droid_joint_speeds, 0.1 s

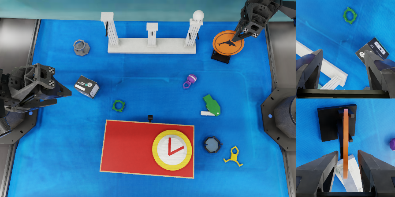R joints -66 2 27 21 69 124, 252 -273 105, -24 26 -94, -90 30 31, 23. L joints 1 -45 50 -1 51 78, 2 218 206, 1 -55 -84, -23 81 -53, 51. Camera -137 -2 687, 28 1 -96, 2 -100 -1

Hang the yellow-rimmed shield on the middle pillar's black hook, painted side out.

[-0.01, -0.03, -0.06, -0.02, 0.07, 0.00, 0.66, 0.00, 0.00, 0.00, 0.00, 0.00, 0.00, 0.31]
